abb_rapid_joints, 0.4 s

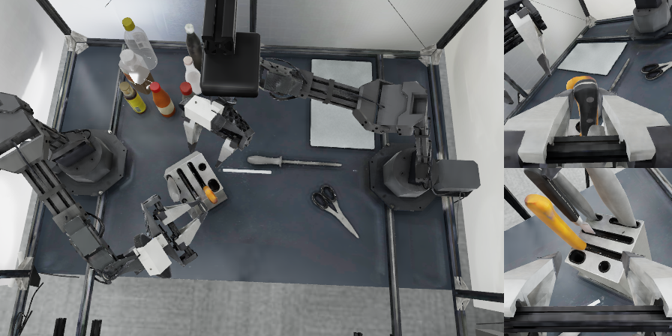R joints -12 27 -35 45 81 -71, -44 86 304, -65 35 -67, 48 88 -1, 62. L joints -53 5 15 81 90 -88, -163 92 304, 63 -75 -19, -75 -52 -41, 23. Camera -267 -27 1037, 26 1 -96, 5 -100 0
T_ROB_R: MoveAbsJ [-12.2,27.2,-35.2,44.6,81.3,-71.0], vmax, fine, tool0;
T_ROB_R: g_MoveTo 61.7;
T_ROB_L: MoveAbsJ [-52.8,5.0,15.0,80.6,90.4,-87.9], vmax, fine, tool0;
T_ROB_L: g_MoveTo 23.0;

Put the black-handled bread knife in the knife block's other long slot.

T_ROB_R: MoveAbsJ [-11.8,22.5,-25.6,37.0,76.9,-63.0], vmax, fine, tool0;
T_ROB_R: g_MoveTo 54.5;
T_ROB_L: MoveAbsJ [-52.5,6.2,14.8,79.0,91.0,-87.6], vmax, fine, tool0;
T_ROB_L: g_MoveTo 34.5;
